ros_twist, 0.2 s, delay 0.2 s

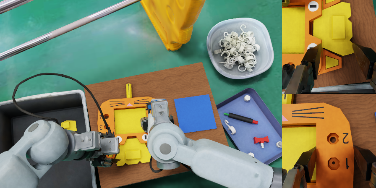R 400 -49 170, 47 -5 -88, -11 -99 0, 55. L 306 92 217, -1 -49 -87, -99 12 -6, 47. Camera 114 61 1193, 35 -8 -94, -21 -98 0

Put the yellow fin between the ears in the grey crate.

right_twist: {linear: {x: 0.000, y: 0.000, z: 0.000}, angular: {x: 0.00, y: 0.00, z: 0.00}}
right_gripper: {position: 0.040}
left_twist: {linear: {x: 0.003, y: -0.005, z: -0.019}, angular: {x: 0.00, y: 0.00, z: 0.00}}
left_gripper: {position: 0.048}
